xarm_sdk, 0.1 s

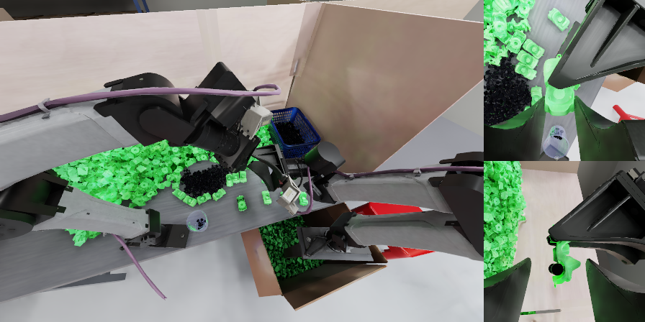R 171 -11 253, -16 98 12, -8 -14 99, 60. L 155 14 261, 40 -48 -78, -76 -65 1, 31. Camera -75 -1 569, 61 3 -79, 3 -100 -2
right.set_servo_cartesian([170.9, -11.0, 253.4, 83.0, 5.9, -171.3])
right.set_gripper_position(588)
left.set_servo_cartesian([154.7, 14.4, 260.8, 179.2, -38.7, -48.7])
left.set_gripper_position(305)

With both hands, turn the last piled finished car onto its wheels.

right.set_servo_cartesian([169.0, -11.9, 256.2, 82.7, 5.9, -171.2])
right.set_gripper_position(593)
left.set_servo_cartesian([152.7, 14.4, 259.0, 179.0, -38.2, -48.9])
left.set_gripper_position(0)
